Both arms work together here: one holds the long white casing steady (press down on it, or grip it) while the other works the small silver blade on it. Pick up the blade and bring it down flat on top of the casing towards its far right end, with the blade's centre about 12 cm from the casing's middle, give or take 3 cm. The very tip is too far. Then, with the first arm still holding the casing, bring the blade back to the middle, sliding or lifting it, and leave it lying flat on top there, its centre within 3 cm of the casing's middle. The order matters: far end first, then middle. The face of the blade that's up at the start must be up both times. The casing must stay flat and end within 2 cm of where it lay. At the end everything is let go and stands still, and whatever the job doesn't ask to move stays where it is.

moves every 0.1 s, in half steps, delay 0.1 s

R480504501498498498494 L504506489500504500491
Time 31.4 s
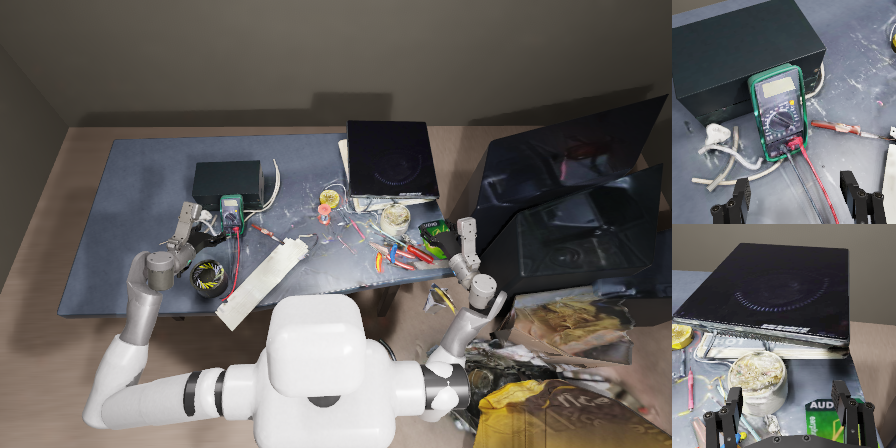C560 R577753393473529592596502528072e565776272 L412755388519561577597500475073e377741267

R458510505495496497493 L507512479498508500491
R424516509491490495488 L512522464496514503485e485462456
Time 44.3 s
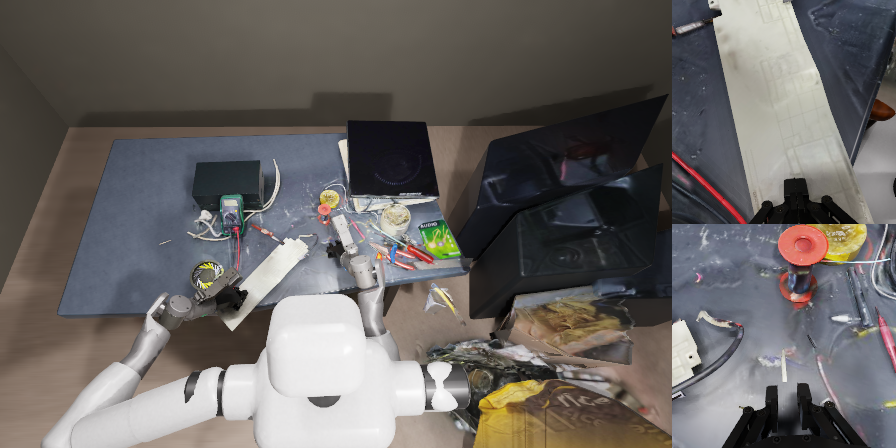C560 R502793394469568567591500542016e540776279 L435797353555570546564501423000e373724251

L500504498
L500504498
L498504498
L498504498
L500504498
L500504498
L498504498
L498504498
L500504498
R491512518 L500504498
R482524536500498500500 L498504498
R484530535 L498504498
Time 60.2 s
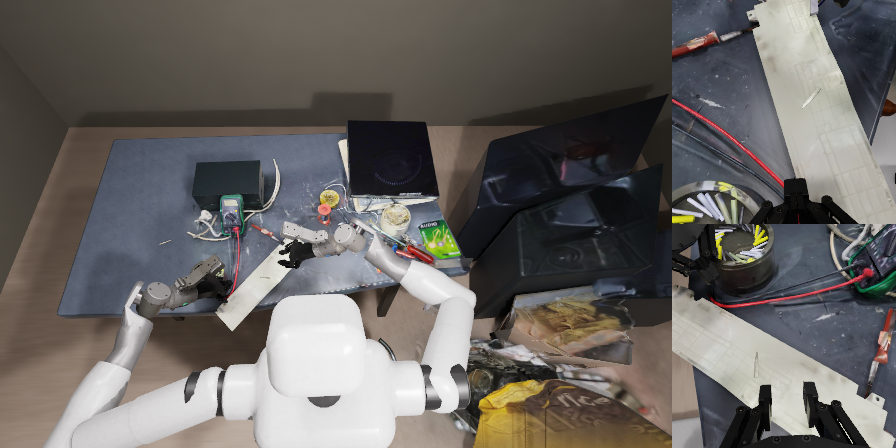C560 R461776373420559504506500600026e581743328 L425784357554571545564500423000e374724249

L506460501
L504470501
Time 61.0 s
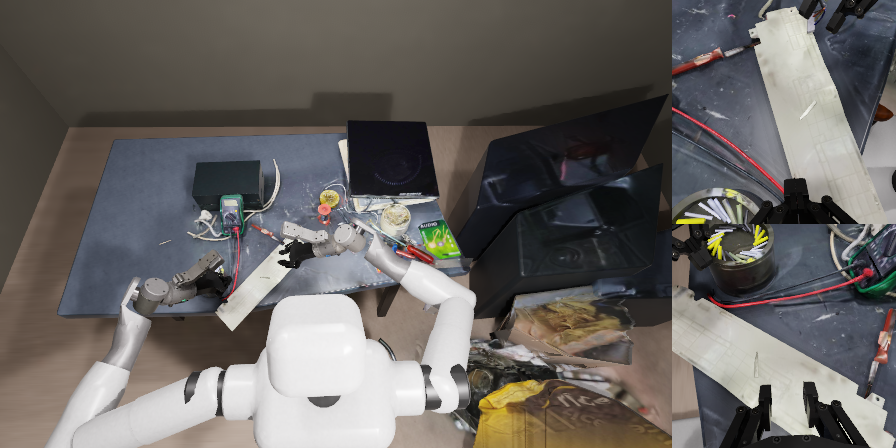C560 R461776373420559504505500600026e581743328 L426777357554571546564501423000e374724249

hold
hold
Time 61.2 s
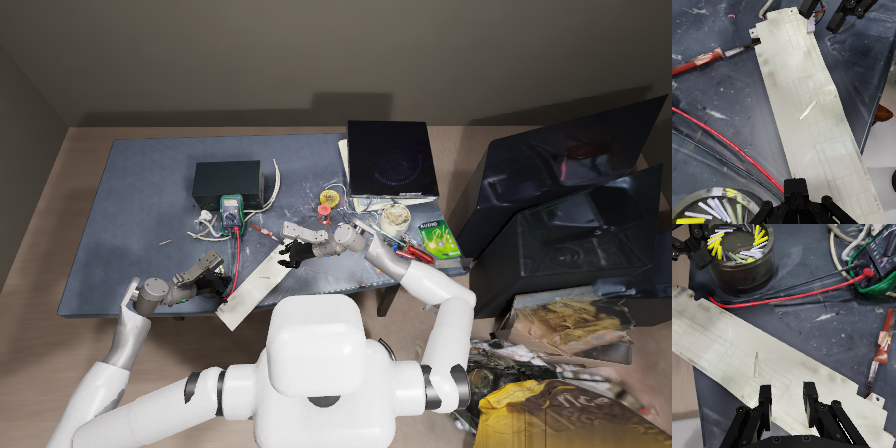C560 R461776373420559504505500600026e581743328 L426777357554571546564501423000e374724249

hold
hold
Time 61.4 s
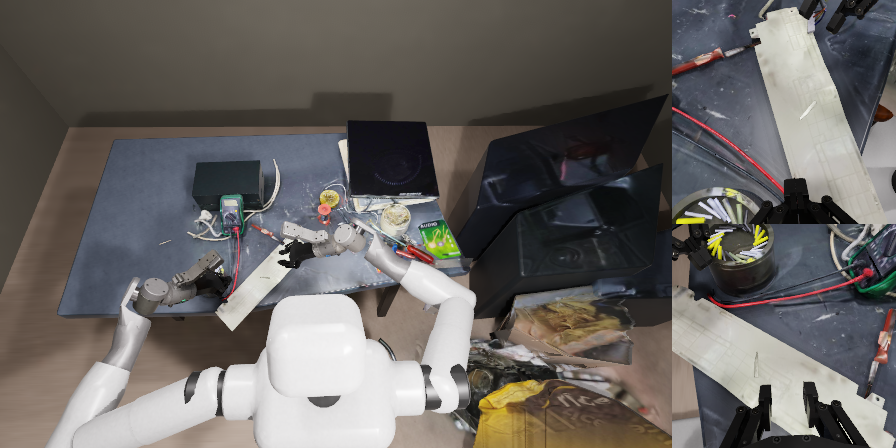C560 R461776373420559504505500600026e581743328 L426777357554571546564501423000e374724249

hold
hold
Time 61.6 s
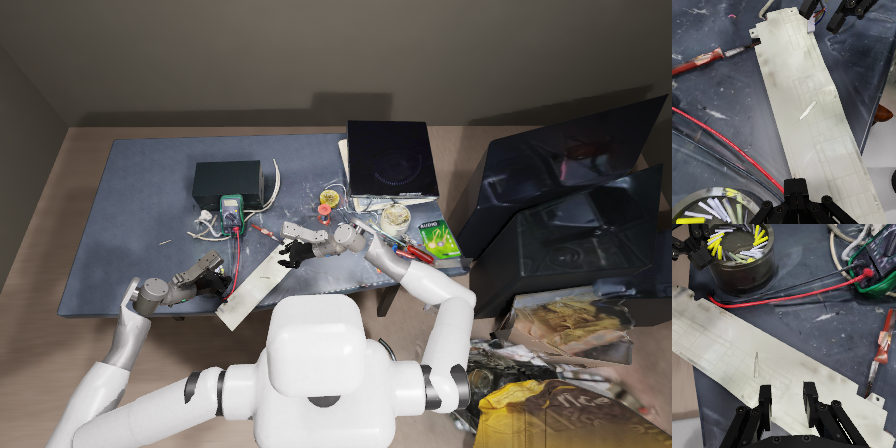C560 R461776373420559504505500600026e581743328 L426777357554571546564501423000e374724249

hold
hold
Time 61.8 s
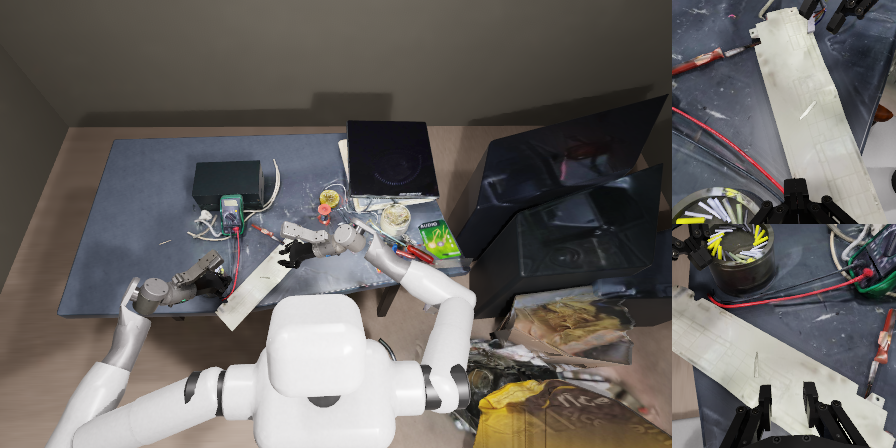C560 R461776373420559504505500600026e581743328 L426777357554571546564501423000e374724249

done
